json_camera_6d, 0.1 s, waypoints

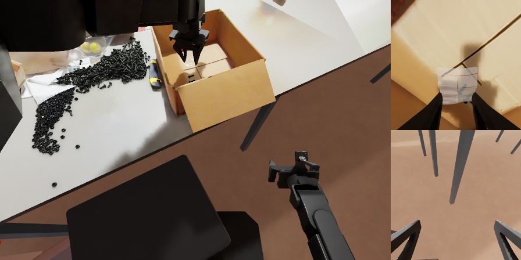R 320 116 611, 11 -44 89, 99 -4 -15, 99. L -16 -233 576, 2 49 87, 93 31 -19, 38. Base. Camera 455, -1 -50 -87
{"right": {"position": [0.320, 0.116, 0.611], "rotation": [-0.100, -0.899, -0.426, 0.988, -0.042, -0.146], "gripper": 0.099}, "left": {"position": [-0.016, -0.233, 0.576], "rotation": [0.365, -0.813, 0.453, 0.931, 0.310, -0.193], "gripper": 0.038}, "base": [0.000, 0.000, 0.000]}

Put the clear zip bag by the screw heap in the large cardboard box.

{"right": {"position": [0.319, 0.116, 0.612], "rotation": [-0.102, -0.898, -0.428, 0.988, -0.042, -0.149], "gripper": 0.099}, "left": {"position": [-0.015, -0.228, 0.587], "rotation": [0.369, -0.812, 0.453, 0.929, 0.313, -0.196], "gripper": 0.035}, "base": [0.000, 0.000, -0.001]}
